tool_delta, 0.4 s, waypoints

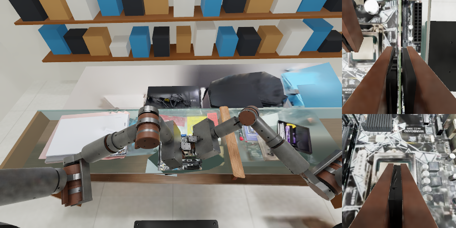R 54 653 330, -68 73 -1, -3 -1 100, 0. L 25 609 275, 33 94 1, 2 0 -100, 4. Base. Head 0 51. Camera 683, -2 78 62, 100 3 0

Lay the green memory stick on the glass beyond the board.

R497497463500499500525 L494500476499501499496 B500500500 E500499
